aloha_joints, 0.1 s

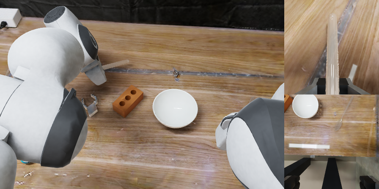R joints 1 -39 0 -158 0 119 45, 330 -242 319, 0 0 -100, 2 -100 0, 78. L joints -19 59 20 -79 -52 136 139, 743 164 37, 14 -31 -94, -91 -40 -1, 15. Camera 111 -32 794, 57 4 -82, 7 -100 0
[-0.339, 1.023, 0.351, -1.372, -0.899, 2.365, 2.426, 0.19, 0.017, -0.682, 0.000, -2.755, -0.002, 2.075, 0.789, 1.00]

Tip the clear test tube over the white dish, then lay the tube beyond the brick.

[-0.329, 1.070, 0.356, -1.327, -0.897, 2.364, 2.406, 0.12, 0.017, -0.682, 0.000, -2.755, -0.002, 2.075, 0.789, 1.00]
